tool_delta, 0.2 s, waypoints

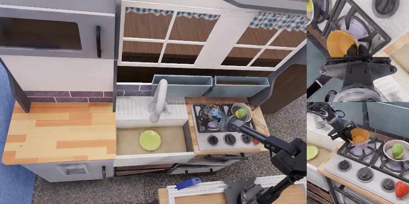R 370 757 368, 29 90 33, -64 44 -63, 6. Camera 814, 16 86 48, 98 -18 0

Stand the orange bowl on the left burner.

R503495510501501499494
